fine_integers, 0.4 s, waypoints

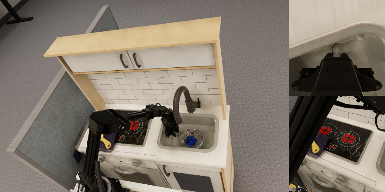R 345 -183 -31, 2 -1 -100, 96 -30 2, 18. Camera -181 -508 852, 58 42 -70, 29 -90 -31
34541,-18298,-3147,25145,18543,152,1791

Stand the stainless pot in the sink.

34535,-18289,-3137,25146,18540,157,3112
